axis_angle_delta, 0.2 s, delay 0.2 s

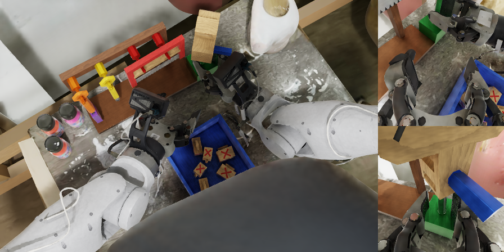R 500 -153 72, 91 42 -6, 42 -91 -1, 33. L 411 -69 82, 56 -73 -40, -72 -67 21, 68. Camera 181 7 1022, 19 -8 -98, -38 -92 0

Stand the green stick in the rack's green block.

right position: -2.8 -1.5 -0.2; rotation: -0.64 0.74 -0.22 0.7; gripper: 3.4
left gripper: 6.8
